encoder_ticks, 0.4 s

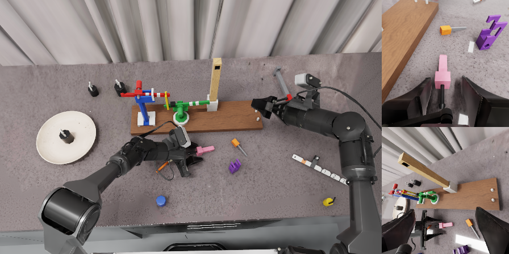R joints -8 78 -75 49 59 -17, 373 -206 229, 62 54 -57, 13 -79 -60, 90. L joints -25 104 -60 -76 38 106, 325 -13 16, 19 -75 -64, -96 -27 3, 45. Camera 2 9 852, 45 -1 -89, -3 -100 0
1962,2941,1192,2610,2718,1854,90,1766,3232,1365,1183,2475,3258,45

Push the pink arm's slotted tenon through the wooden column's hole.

1962,2941,1192,2610,2718,1854,90,1765,3233,1350,1193,2473,3257,46
